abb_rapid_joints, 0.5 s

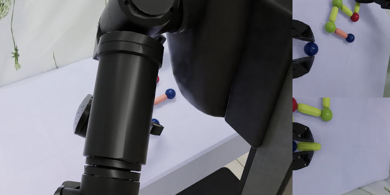R joints -28 -20 41 -79 10 17 66, 428 12 19, -4 69 -73, 100 6 -1, 18. L joints 46 34 -11 -137 -18 26 -42, 170 81 32, 24 -66 -71, -94 -33 0, 34. Camera -402 466 823, 60 -38 -70, -53 -85 0
T_ROB_R: MoveAbsJ [-28.3,-20.2,41.3,-78.9,10.5,17.0,66.1], vmax, fine, tool0;
T_ROB_R: g_MoveTo 17.7;
T_ROB_L: MoveAbsJ [46.1,33.9,-10.5,-136.6,-17.5,26.0,-42.0], vmax, fine, tool0;
T_ROB_L: g_MoveTo 33.9;

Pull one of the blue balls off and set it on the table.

T_ROB_R: g_MoveTo 7.7;
T_ROB_L: MoveAbsJ [45.2,33.3,-11.3,-133.7,-17.2,23.9,-41.3], vmax, fine, tool0;
T_ROB_L: g_MoveTo 55.0;
